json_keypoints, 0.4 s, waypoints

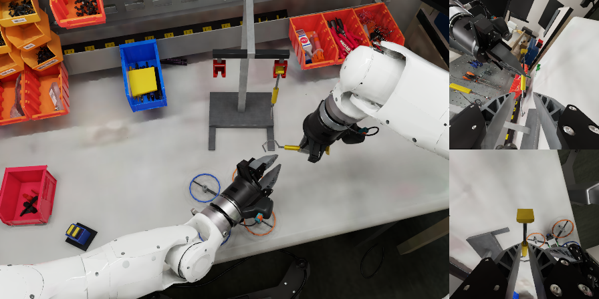R 444 -171 176, 12 22 -97, -88 48 0, 11. L 424 -107 160, 56 -82 -10, -40 -17 -90, 31. Camera 85 87 916, 46 -10 -88, -22 -98 0
{"right": {"points": [430.0, -197.0, 291.9, 457.5, -178.2, 175.6, 430.7, -163.4, 175.7]}, "left": {"points": [356.8, -8.1, 172.1, 413.9, -111.0, 137.4, 434.3, -102.5, 183.1]}}

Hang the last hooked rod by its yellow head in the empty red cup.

{"right": {"points": [430.0, -196.8, 292.3, 452.7, -175.5, 176.0, 435.2, -165.8, 176.0]}, "left": {"points": [361.5, -15.3, 171.8, 418.6, -118.0, 136.5, 438.6, -110.1, 182.5]}}
